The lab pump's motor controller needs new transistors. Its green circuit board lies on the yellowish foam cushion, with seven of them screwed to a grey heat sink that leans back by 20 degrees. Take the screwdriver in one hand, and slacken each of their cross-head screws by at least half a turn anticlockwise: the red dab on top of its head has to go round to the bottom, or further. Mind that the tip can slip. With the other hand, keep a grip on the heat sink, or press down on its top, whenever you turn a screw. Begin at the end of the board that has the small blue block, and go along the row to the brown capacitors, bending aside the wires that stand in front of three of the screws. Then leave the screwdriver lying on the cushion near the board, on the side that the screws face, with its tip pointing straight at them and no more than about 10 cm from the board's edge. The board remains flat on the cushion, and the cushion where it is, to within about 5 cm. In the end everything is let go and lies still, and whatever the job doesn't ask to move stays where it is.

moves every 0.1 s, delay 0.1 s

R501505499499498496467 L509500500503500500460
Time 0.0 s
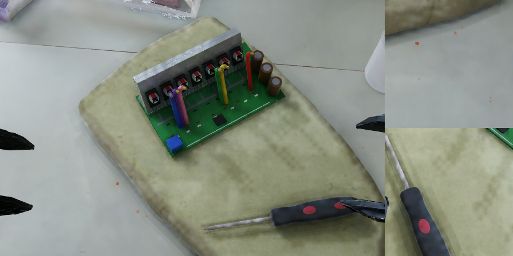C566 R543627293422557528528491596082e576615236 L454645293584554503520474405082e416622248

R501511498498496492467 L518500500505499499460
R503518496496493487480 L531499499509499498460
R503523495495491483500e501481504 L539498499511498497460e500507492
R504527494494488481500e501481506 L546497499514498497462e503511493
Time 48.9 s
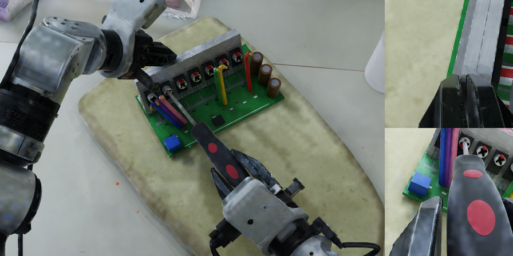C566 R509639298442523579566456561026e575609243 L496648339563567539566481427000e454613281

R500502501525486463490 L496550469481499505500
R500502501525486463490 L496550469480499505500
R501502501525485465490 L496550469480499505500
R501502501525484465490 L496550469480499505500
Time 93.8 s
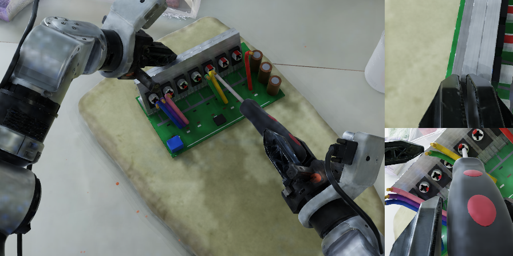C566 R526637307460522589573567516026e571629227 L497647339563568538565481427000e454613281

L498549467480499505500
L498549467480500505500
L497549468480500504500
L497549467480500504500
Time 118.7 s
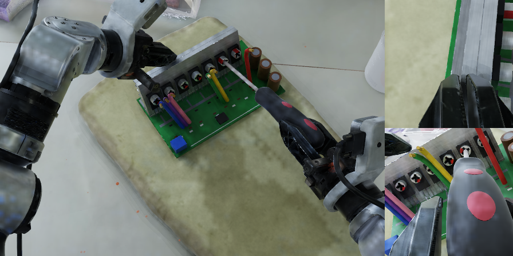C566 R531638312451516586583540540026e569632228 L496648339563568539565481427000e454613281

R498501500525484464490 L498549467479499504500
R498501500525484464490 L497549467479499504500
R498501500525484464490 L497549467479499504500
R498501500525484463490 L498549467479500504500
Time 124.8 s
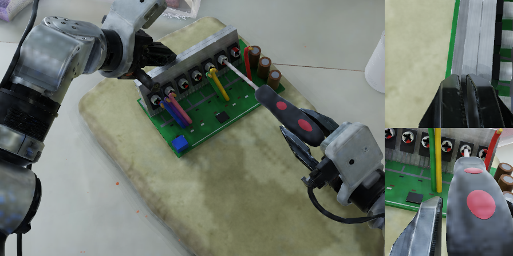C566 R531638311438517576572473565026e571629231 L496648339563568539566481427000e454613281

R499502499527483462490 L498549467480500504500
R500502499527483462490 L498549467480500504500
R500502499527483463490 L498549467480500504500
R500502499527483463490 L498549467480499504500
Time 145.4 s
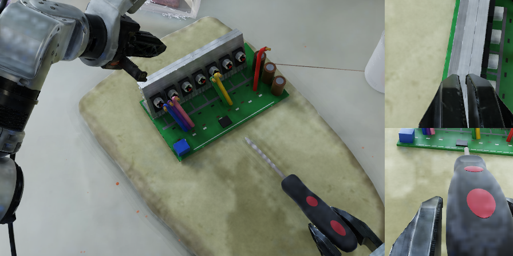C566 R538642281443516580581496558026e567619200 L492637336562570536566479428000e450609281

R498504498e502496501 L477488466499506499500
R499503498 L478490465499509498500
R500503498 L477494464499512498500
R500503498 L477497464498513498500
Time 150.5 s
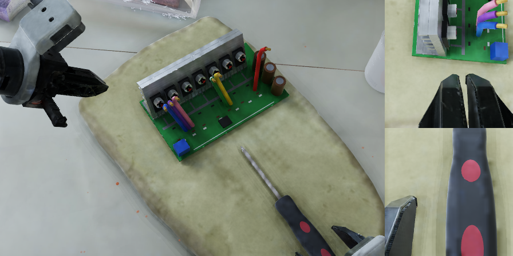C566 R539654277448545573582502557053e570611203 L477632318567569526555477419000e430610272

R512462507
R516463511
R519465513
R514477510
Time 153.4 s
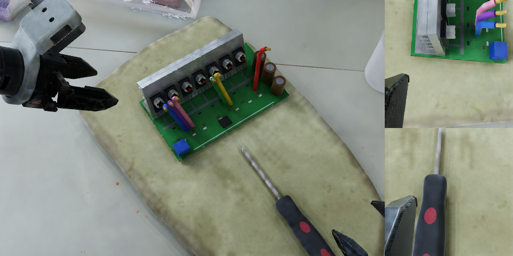C566 R546638281448544573582502557053e571603203 L477633318568569525554476419052e430610272

hold
hold
hold
hold
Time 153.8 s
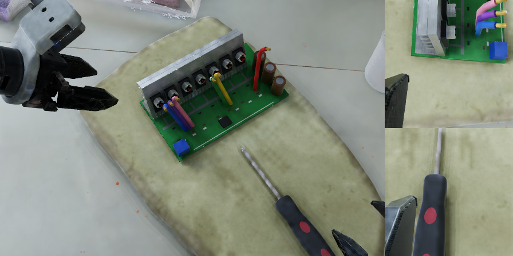C566 R546638281448544573582502557053e571603203 L477633318568569525554476419052e430610272

done
